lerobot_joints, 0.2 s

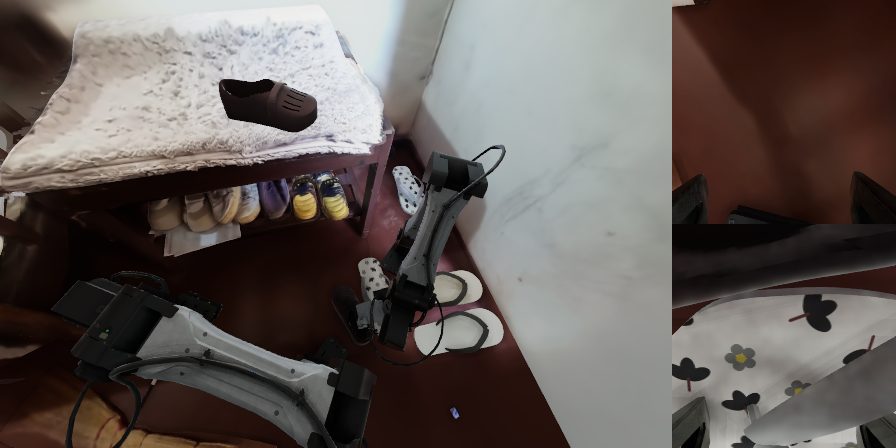R joints 106 89 44 -46 0 56, -66 -13 24, -1 -1 -100, 77 -64 0, 73. L joints 18 73 82 -85 0 0, 223 300 247, 24 7 -97, 31 -95 1, 71. Camera -21 189 750, 30 -42 -86, -79 -61 1
{"right_j1.pos": 106.4, "right_j2.pos": 88.6, "right_j3.pos": 43.7, "right_j4.pos": -46.0, "right_j5.pos": -0.5, "right_j6.pos": 56.1, "right_grip.pos": 75, "left_j1.pos": 17.9, "left_j2.pos": 72.9, "left_j3.pos": 81.9, "left_j4.pos": -84.8, "left_j5.pos": 0.3, "left_j6.pos": -0.2, "left_grip.pos": 72}

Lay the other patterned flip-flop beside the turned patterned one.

{"right_j1.pos": 106.4, "right_j2.pos": 88.3, "right_j3.pos": 43.5, "right_j4.pos": -45.6, "right_j5.pos": -0.2, "right_j6.pos": 56.1, "right_grip.pos": 31, "left_j1.pos": 17.9, "left_j2.pos": 72.9, "left_j3.pos": 81.9, "left_j4.pos": -84.8, "left_j5.pos": 0.3, "left_j6.pos": -0.2, "left_grip.pos": 74}
